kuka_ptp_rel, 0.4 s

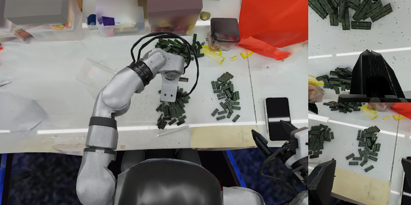R joints 21 -38 -69 -49 27 74 72, 168 -273 200, 73 34 -59, 40 -92 -3, 80. L joints -92 17 -85 50 24 -47 -61, 327 0 65, 10 -2 -99, 3 100 -1, 0. Camera 126 36 711, 17 2 -99, 9 -100 0

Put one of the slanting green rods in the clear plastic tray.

L: PTP_REL {A1 1.31, A2 -1.03, A3 -0.60, A4 -1.07, A5 0.78, A6 2.37, A7 0.23}
